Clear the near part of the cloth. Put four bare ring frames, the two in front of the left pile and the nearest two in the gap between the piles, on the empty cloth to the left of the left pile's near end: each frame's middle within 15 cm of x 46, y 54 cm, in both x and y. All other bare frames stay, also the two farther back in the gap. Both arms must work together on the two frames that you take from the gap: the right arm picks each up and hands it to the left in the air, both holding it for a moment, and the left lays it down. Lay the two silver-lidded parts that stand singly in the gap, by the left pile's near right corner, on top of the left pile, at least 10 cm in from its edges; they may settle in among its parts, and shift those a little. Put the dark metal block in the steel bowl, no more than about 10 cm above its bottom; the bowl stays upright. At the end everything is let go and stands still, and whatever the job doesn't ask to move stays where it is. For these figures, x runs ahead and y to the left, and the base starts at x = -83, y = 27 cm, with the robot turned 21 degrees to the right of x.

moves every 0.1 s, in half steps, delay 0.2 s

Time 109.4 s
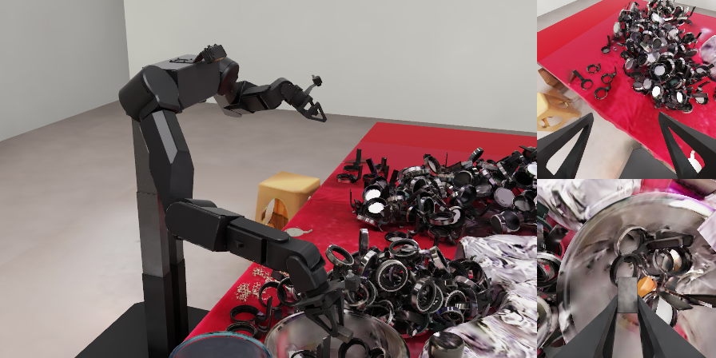C520 R538692524543586473447500415026e449646576 L547633770575564518523500403093e467620815

R496524506
R498516505
R500510504500498500515
R500506506500498500515
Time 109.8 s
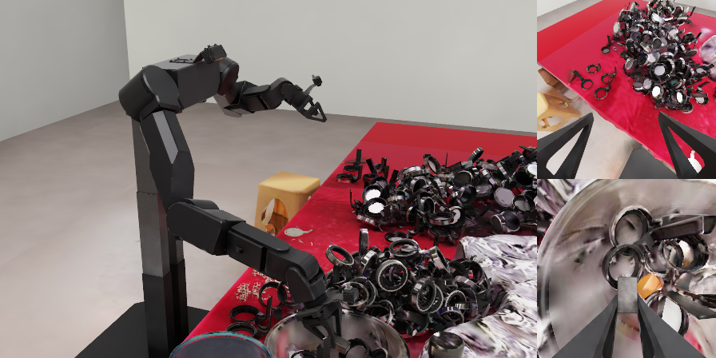C520 R537698525542587474447500415026e449646576 L547633770575564518523500403093e467620815

R500506504501498502513
R498508505
R500506504
R499506503
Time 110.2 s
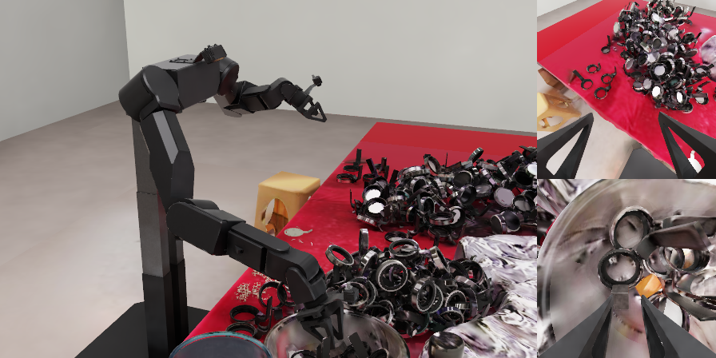C520 R537698525543587474448500415039e449646576 L547633770575564518523500403093e467620815

R499506503
R493476505
R490444508
R499396503497500493500
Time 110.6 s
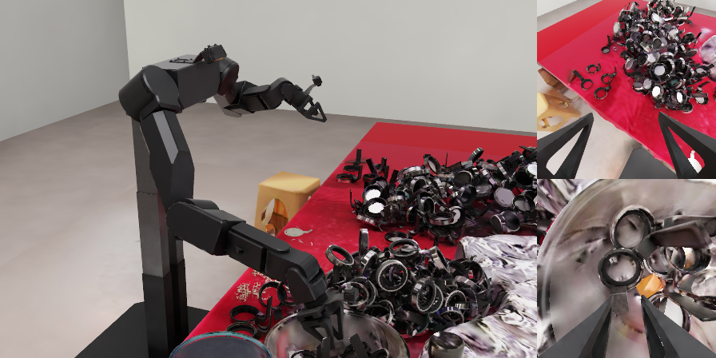C520 R537699526541588475448500414039e449646576 L547633770575564518523500403093e467620815

R495380498496500491500
R489368489495500491500
R488366490495502493500
R491364493495502493500
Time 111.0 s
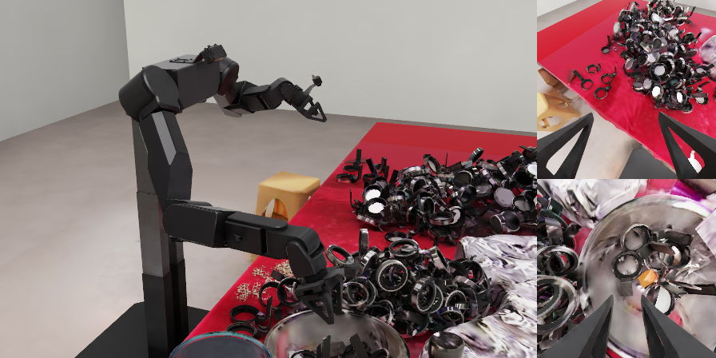C520 R536682529540588476449500414039e447647576 L547633770575564518523500403093e467620815

R496364495495500493500
R503400490495500491500
R501446487496500491500e493482481
R495490493e489492489
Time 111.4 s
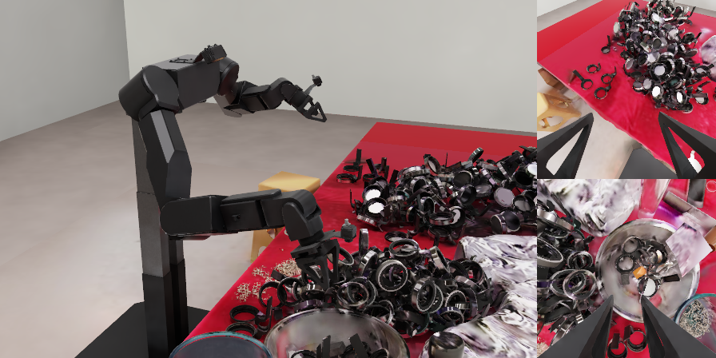C520 R534661530540588475449499414039e446644573 L547633770575564518523500403093e467620815

R490502491
R492504495
R492504495
R492504495
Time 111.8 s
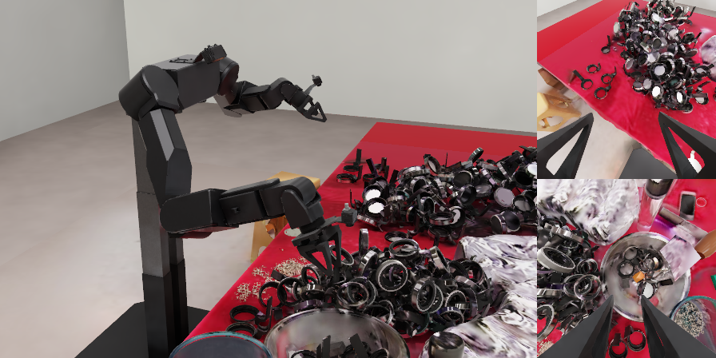C520 R535655529543587475449501414039e446642571 L547633770575564518523500403093e467620815

R494502496
hold
hold
hold
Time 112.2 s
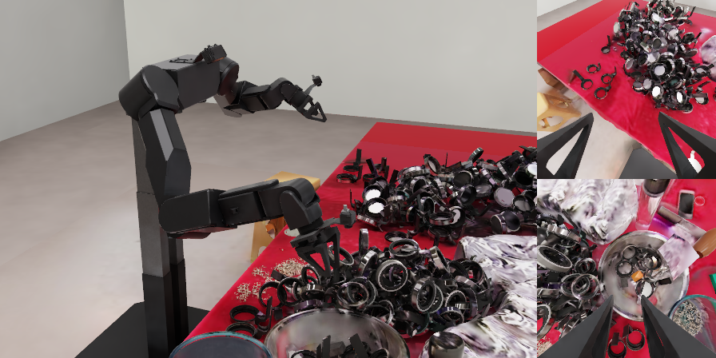C520 R534656528543587475448500414039e446642571 L547633770575564518523500403093e469618815

L506466487
L511432474
L530402445506506493500e646350506
L534412431506506493500e665308484
L520448458509508496500
L504480483e541440489
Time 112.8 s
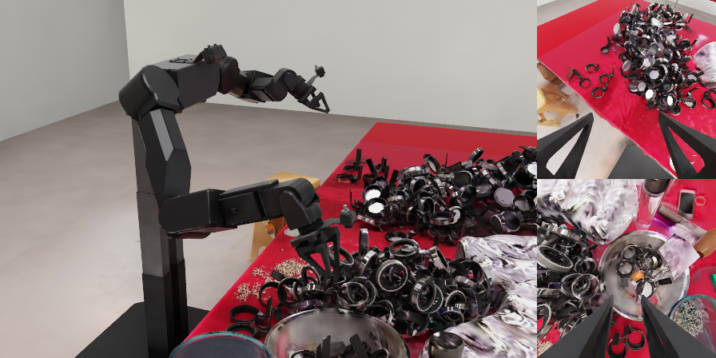C520 R534656528543587475448500414039e445642571 L550622764574565518526498403093e484605816

L499496496507502502500
L496504501
L500496500
L501492502
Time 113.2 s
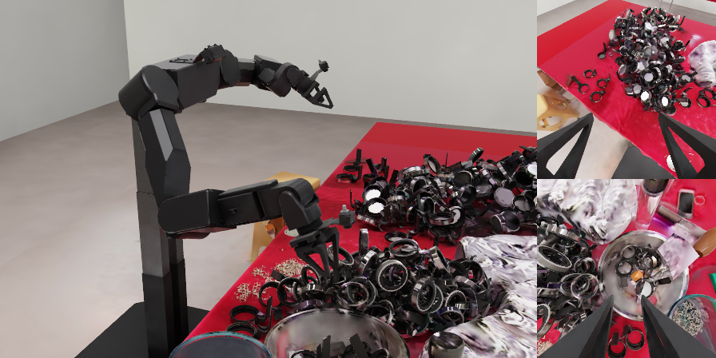C520 R533656528543587475448500414039e445642571 L551619760574565518523500403093e495591813

L501492502
L499496503
hold
hold
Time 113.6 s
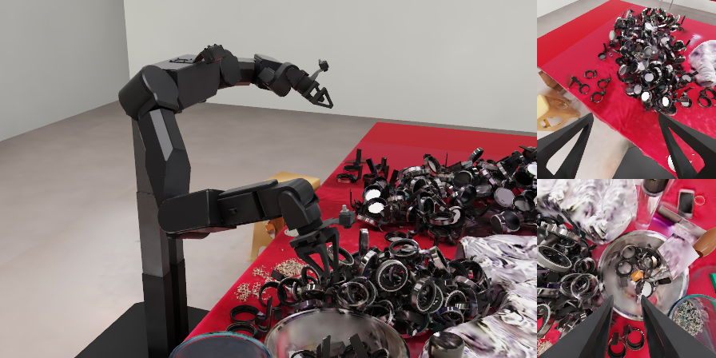C520 R533656528543587475448500414039e445642571 L552618760575564518523500403093e496590813

L504502500e500504500
L515508501497496497500e505520496
L535516502493492494500e510544492
L552528501490488491500e517570483
L566542498487482490500e524594474
L576552496486480492500e530606461
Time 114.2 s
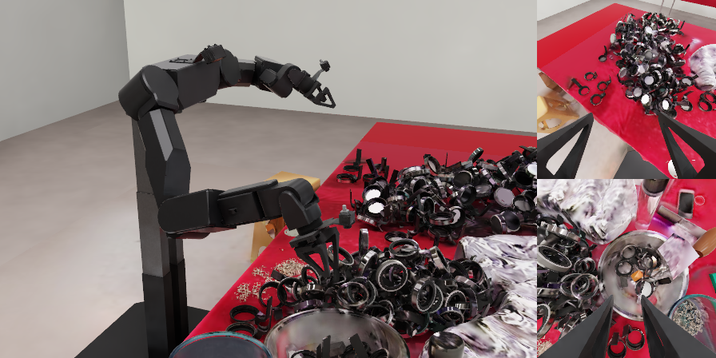C520 R533656528543587475448500414039e445642571 L555619760576562519525498403093e497594812

L582572490486478497500e533614447
L582584483486476497500e533622431
L585588471489478498500e536624415
L580604456491478504500e538622398
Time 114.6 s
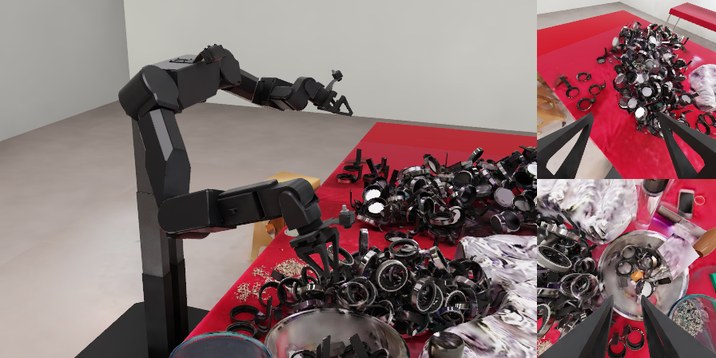C520 R533656528543587475448500414039e445642571 L569628758579557523536487408093e502614804

L575608439491478505500e537618379
L568612416495482508500e535608364
L556614395498486511500e530596351
L544610376501492514500e526580344
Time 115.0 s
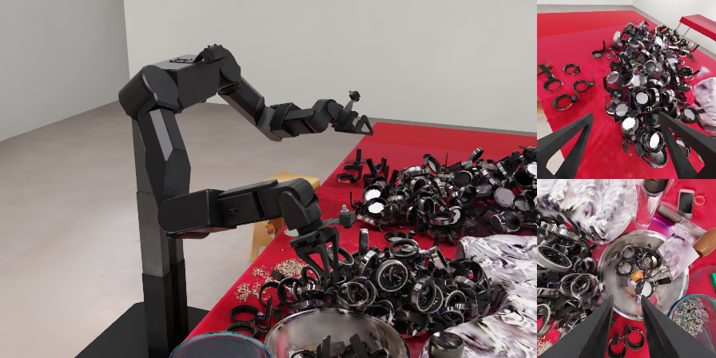C520 R533656528543587475448500414039e445642571 L585644748577556530548481414093e509637784

L534604360504498516500e519564338
L521592348506502517500e512548337
L508580338506506517500e506534339
L498566334508510514500e501520347
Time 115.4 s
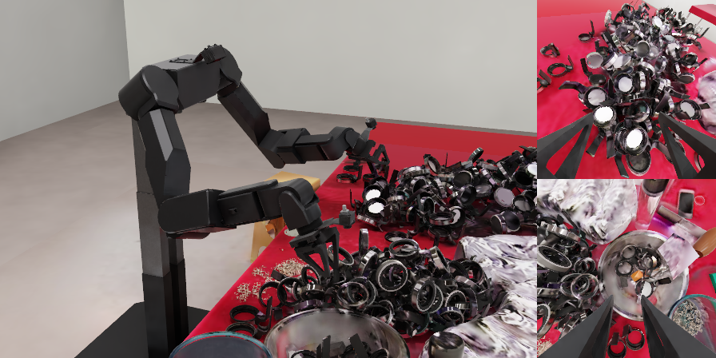C520 R534656528543587475448500414039e445642571 L593662724572560535552486416093e513652754

L488550342510512513500e495508358
L483538352511514511500e490500375
L479528369510512509500e489494393
L478520393507512508500e488492414
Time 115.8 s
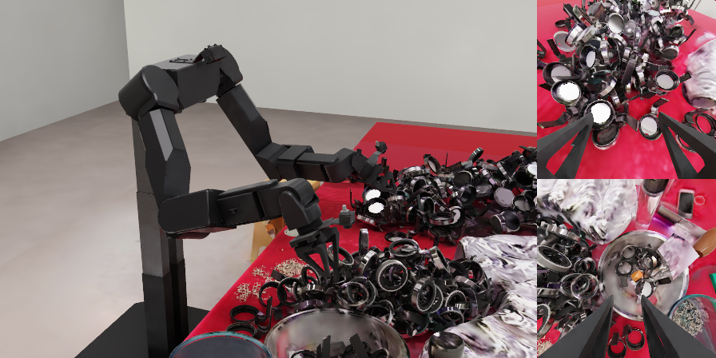C520 R534656528543587475448500414039e445642571 L593672692571562533547494412093e513656726

L483516417507510506500e491492437
L488510451505506502500e494494462
L493508477e497498482
L497506493
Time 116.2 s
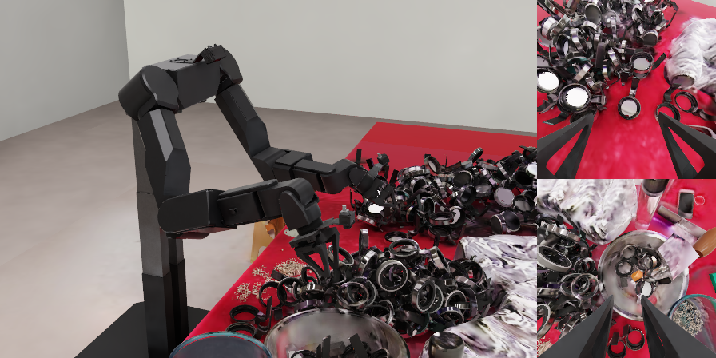C520 R533656528543587475448500414039e445642571 L590674674571563531541499409093e512655711

L498506494
L498506494
L497506493
L498506494
L497504493
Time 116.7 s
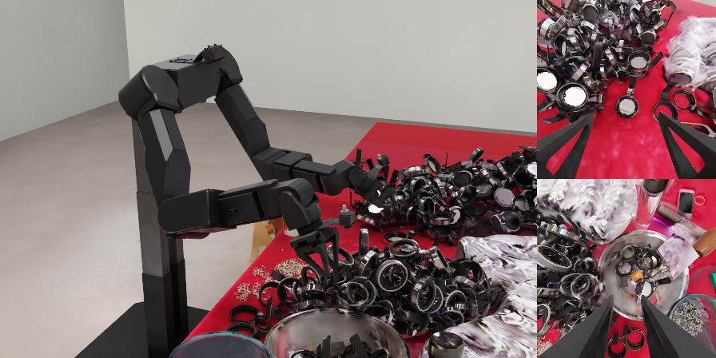C520 R533656528543587475448500414039e445642571 L590674672571563531540499408093e512655709

L498502494
L499500496
hold
hold
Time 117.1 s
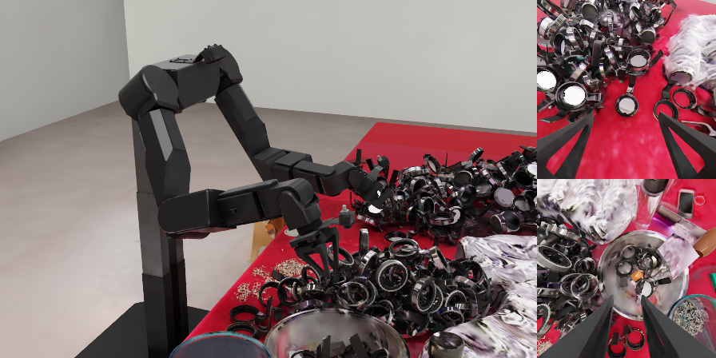C520 R533656528543587475448500414039e445642571 L590675672571563531540500408093e511655709

L507524502
L512548504
L507572508498498507500
L507574512498498507500
L506574515500498506500
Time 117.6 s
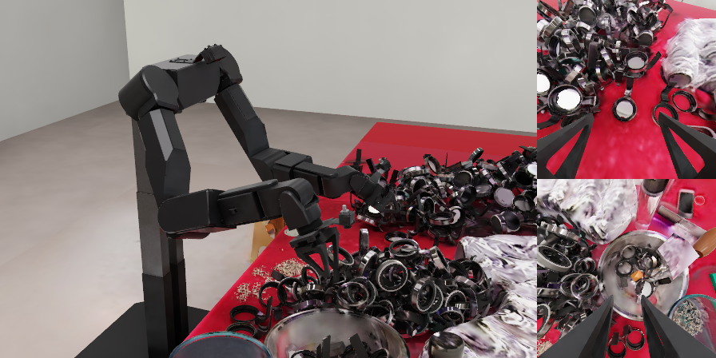C520 R533656528543587475448500414039e445642571 L593678671574561530538499408093e510655707

L503578514500500506500
L502580512499500509500e504498499
L503580514499498509500e510492498
L517566521
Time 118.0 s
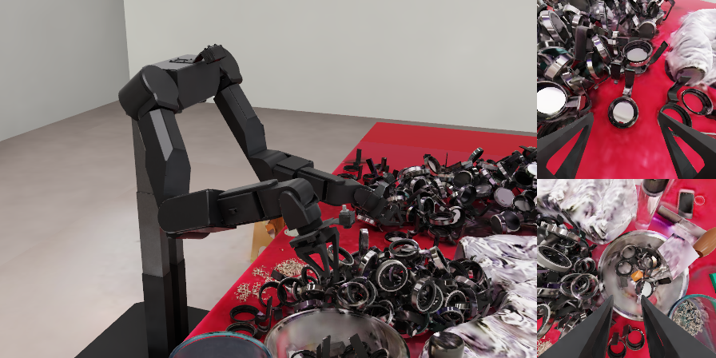C520 R533656528543587475448500414039e445642571 L596690672573562529538498407093e509656705

L525558520
L517548517500496504500
L504544511500496506500
L497532503498498507500
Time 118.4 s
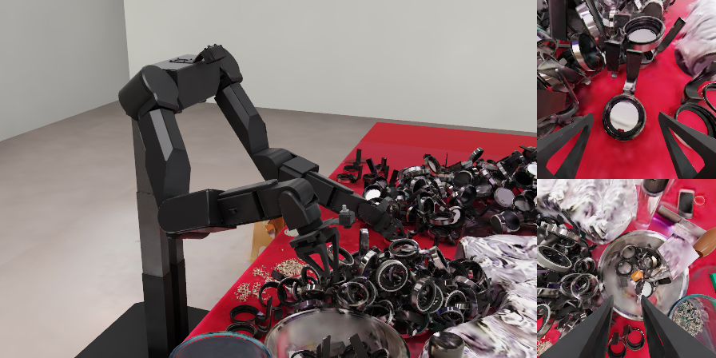C520 R533656528543587475448500414039e445642571 L601701675574561529537500407093e511653704

L494522502498498507500
L498510501499498503460
L496508501498498501460
L496506500496500501460
